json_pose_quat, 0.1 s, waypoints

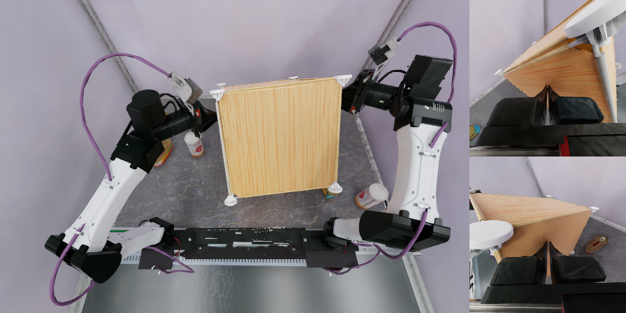R 330 -237 411, 61 76 -22, 70 -65 -31, 0. L 292 87 386, 56 -82 -13, -82 -57 3, 0. Camera -108 16 857, 49 3 -87, 1 -100 -3
{"right": {"position": [0.330, -0.237, 0.411], "rotation": [0.358, -0.749, -0.220, -0.513], "gripper": 0.000}, "left": {"position": [0.292, 0.087, 0.386], "rotation": [0.316, 0.668, -0.340, 0.581], "gripper": 0.000}}

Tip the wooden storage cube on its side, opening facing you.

{"right": {"position": [0.330, -0.192, 0.438], "rotation": [0.391, -0.714, -0.260, -0.519]}, "left": {"position": [0.308, 0.045, 0.439], "rotation": [0.356, 0.610, -0.375, 0.600]}}
